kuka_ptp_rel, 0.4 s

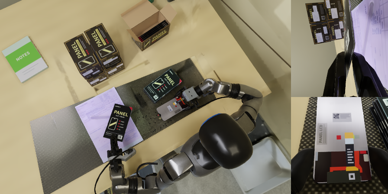R joints -25 -59 28 -28 27 27 51, 202 -46 26, 2 81 -58, 100 -3 0, 72. L joints 2 34 61 9 37 -77 -41, 225 298 93, 90 -35 -26, -21 19 -96, 9. Camera 116 200 1013, 20 -12 -97, -52 -85 0

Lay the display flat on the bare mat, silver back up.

R: PTP_REL {A1 -6.11, A2 2.28, A3 4.76, A4 -3.43, A5 -1.64, A6 11.36, A7 -2.44}
R: GRIP(59.7)
L: PTP_REL {A1 -3.61, A2 -5.16, A3 5.96, A4 3.85, A5 25.68, A6 -2.79, A7 19.14}
L: GRIP(8.7)
